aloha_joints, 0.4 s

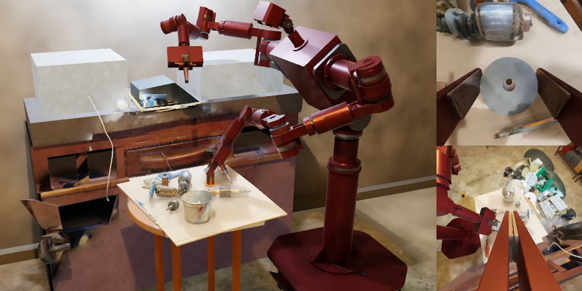R joints 46 49 14 -87 116 71 -31, 456 -189 429, 15 67 -73, 98 -21 1, 0. L joints -14 114 17 -67 -39 71 -84, 389 -101 65, 46 -19 -87, -38 -92 0, 59. Camera 996 1681 857, -32 -88 -34, -94 34 0
[-0.249, 1.998, 0.290, -1.169, -0.689, 1.234, -1.458, 0.80, 0.811, 0.857, 0.237, -1.512, 2.017, 1.231, -0.545, 0.00]

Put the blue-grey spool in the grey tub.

[-0.270, 1.997, 0.266, -1.197, -0.700, 1.265, -1.456, 0.25, 0.811, 0.857, 0.237, -1.512, 2.017, 1.231, -0.545, 0.00]
